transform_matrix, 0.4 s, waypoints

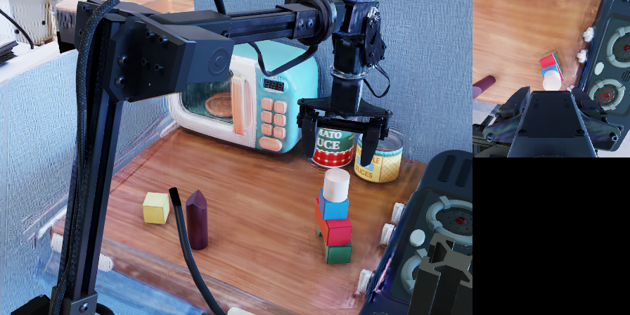R 357 -83 159, -1 0 -100, 24 -97 0, 55. Camera -193 -265 541, 71 41 -57, 50 -87 0
matrix: 0.972 0.236 -0.009 0.357 0.236 -0.972 -0.004 -0.083 -0.010 0.002 -1.000 0.159; gripper: 0.055

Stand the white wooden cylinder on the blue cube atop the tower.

done
